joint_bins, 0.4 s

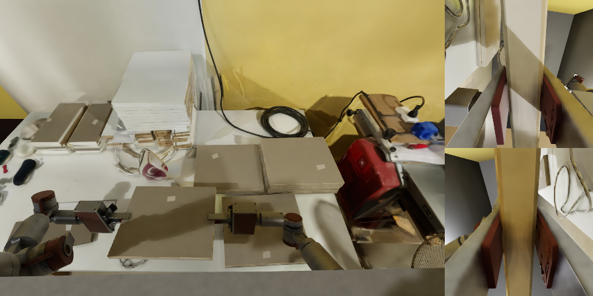R joints 111 -93 -106 -36 102 76 -24, 363 46 162, 4 100 -1, -15 0 -99, 19. L joints -109 -78 66 -38 -77 116 25, 372 359 163, -4 -100 0, 15 -1 99, 19. Torso joints 359. Base. Head 0 50. Camera 58 3 925, 65 0 -76, -2 -100 -1

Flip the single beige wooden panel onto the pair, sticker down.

124 137 131 110 126 135 222 39 138 112 116 88 131 133 21 38 128 128 128 128 128 128
